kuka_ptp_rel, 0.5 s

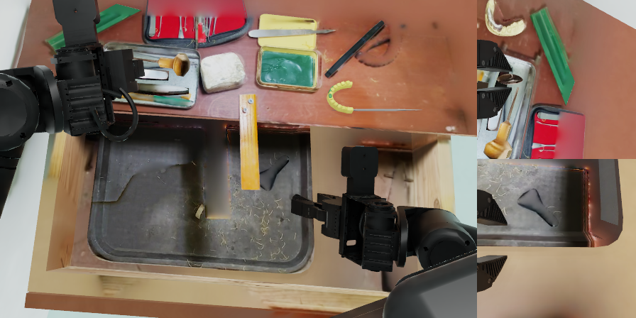R joints 25 -26 44 -117 -71 13 -58, 153 -42 31, 26 18 -95, -29 -92 -25, 41. L joints -44 51 -48 -100 121 62 64, 455 197 211, 26 -7 -96, -22 -97 1, 22. Camera 213 135 1056, 6 -8 -100, -34 -94 5

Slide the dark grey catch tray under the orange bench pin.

R: PTP_REL {A1 -0.68, A2 1.07, A3 0.18, A4 1.94, A5 0.39, A6 -0.34, A7 0.57}
R: GRIP(0.0)
L: PTP_REL {A1 -4.91, A2 1.26, A3 -0.28, A4 -1.54, A5 11.54, A6 0.93, A7 8.84}
L: GRIP(28.3)
